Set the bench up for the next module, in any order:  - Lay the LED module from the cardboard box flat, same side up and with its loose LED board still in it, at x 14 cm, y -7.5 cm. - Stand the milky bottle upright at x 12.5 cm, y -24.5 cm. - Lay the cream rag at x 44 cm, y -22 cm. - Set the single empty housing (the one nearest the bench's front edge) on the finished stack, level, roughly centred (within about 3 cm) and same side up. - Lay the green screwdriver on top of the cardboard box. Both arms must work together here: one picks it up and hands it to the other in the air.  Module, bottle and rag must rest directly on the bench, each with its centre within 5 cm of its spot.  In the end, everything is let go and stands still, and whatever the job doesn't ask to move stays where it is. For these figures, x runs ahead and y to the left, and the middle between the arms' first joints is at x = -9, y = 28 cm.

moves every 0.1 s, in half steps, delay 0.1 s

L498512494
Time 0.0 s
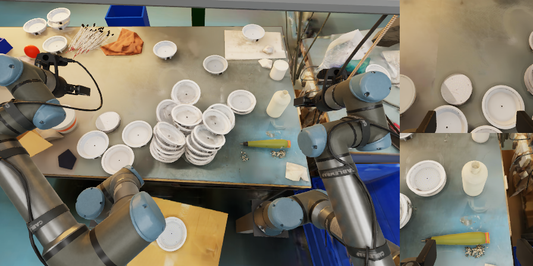C563 R608667367504589546600499494088 L384663376500587549600503495088

L495524489497500497500
L488554474493498492487
L484574463492498488487
L478606448488496481473
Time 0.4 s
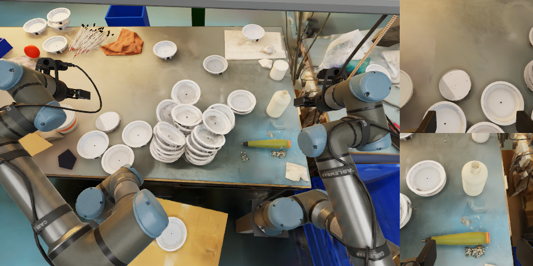C563 R608667367504589546600499494088 L382671372503589546600498496075

L475622441482494476485
L472634436477492472471
L474636435476492470484
L474634435475494466471
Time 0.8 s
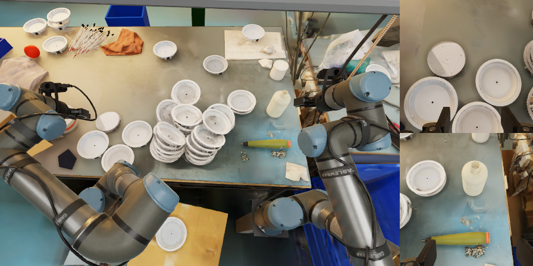C563 R608667367504589546600499494088 L378694361517592535598482501047

L473636433474492464484
L473636433474492464485
L473636433475492466500
L474632437478494469500
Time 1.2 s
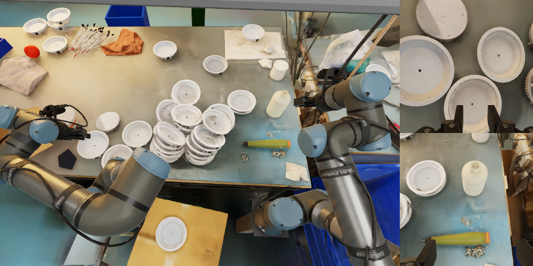C563 R608667367504589546600499494088 L373719349536591521592461510031

L473628439479494473500
L478608448485496479500
L482592455489496485500
L487560471493498492500
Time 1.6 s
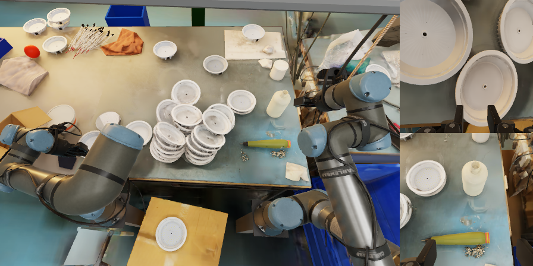C563 R608667367504589546600499494088 L369740339549587513585450517031

L492544480496498495500
L495518491
L498508494
hold
